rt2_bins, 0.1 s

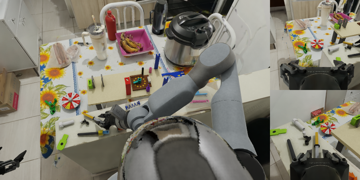R 390 145 174, 45 61 -65, 79 -61 -2, 31. L 293 468 295, 73 -30 -61, -37 -93 2, 102. Camera 4 48 1019, 51 -13 -85, -25 -97 0

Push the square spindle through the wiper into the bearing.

0 128 129 127 128 127 128 213 128 128 128 128 128 128 0
